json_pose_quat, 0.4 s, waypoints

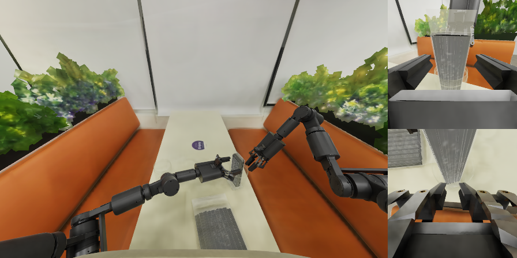R 604 -294 149, -3 44 -90, 100 9 1, 24. L 582 -204 181, 35 -93 -10, -94 -35 2, 76. Base. Camera 112 2 684, 85 0 -53, 1 -100 0
{"right": {"position": [0.604, -0.294, 0.149], "rotation": [0.163, -0.658, -0.718, -0.156], "gripper": 0.024}, "left": {"position": [0.582, -0.204, 0.181], "rotation": [0.389, 0.615, -0.415, 0.547], "gripper": 0.076}, "base": [0.000, 0.000, 0.000]}

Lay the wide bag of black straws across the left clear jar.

{"right": {"position": [0.545, -0.317, 0.164], "rotation": [0.164, -0.659, -0.717, -0.154], "gripper": 0.078}, "left": {"position": [0.514, -0.140, 0.160], "rotation": [0.321, 0.674, -0.485, 0.455], "gripper": 0.078}, "base": [0.000, 0.000, 0.001]}
